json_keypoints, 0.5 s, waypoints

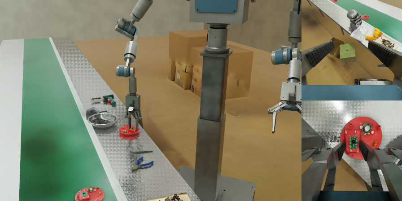R 117 -455 33, 1 0 -100, 12 -99 0, 38. L 561 406 353, 73 3 -69, 2 -100 -3, 92. Base. Camera 1733 378 875, -86 -38 -34, -41 91 0
{"right": {"points": [116.7, -454.9, 153.4, 113.9, -425.7, 33.4, 120.8, -483.8, 33.4]}, "left": {"points": [474.0, 402.1, 435.6, 561.9, 349.5, 351.6, 560.1, 461.8, 354.5]}, "base": [0.0, 0.0, 0.000]}

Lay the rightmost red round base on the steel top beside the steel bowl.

{"right": {"points": [113.1, -455.2, 147.5, 111.3, -435.1, 27.5, 116.0, -475.1, 27.5]}, "left": {"points": [474.1, 402.1, 435.8, 562.0, 349.3, 351.8, 560.2, 461.7, 354.7]}}
